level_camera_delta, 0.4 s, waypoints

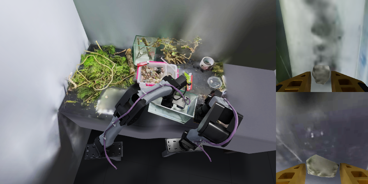R 369 874 290, -7 100 2, -28 0 -96, 37. L 191 821 353, 16 99 -3, -35 3 -94, 21. Camera 891, 0 88 47, 100 0 0

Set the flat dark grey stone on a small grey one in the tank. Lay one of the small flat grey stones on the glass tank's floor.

R501500500500500500497 L499506500500499501495
